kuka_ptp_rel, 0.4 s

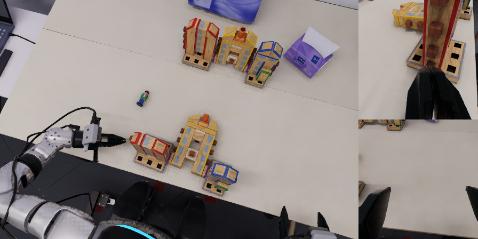R joints 49 -65 -39 -23 67 15 21, 241 -306 143, 87 23 -44, 26 -97 0, 82. L joints 6 77 -29 11 -58 -35 -56, 220 203 72, 43 -83 -35, -89 -45 -1, 2. Camera 137 -22 857, 26 12 -96, 43 -90 0

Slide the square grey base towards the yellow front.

R: PTP_REL {A1 -0.27, A2 -0.03, A3 0.06, A4 0.09, A5 -0.01, A6 -0.05, A7 0.08}
R: GRIP(82.6)
L: PTP_REL {A1 4.22, A2 1.33, A3 1.07, A4 -2.39, A5 -0.88, A6 -1.33, A7 3.71}
L: GRIP(1.7)
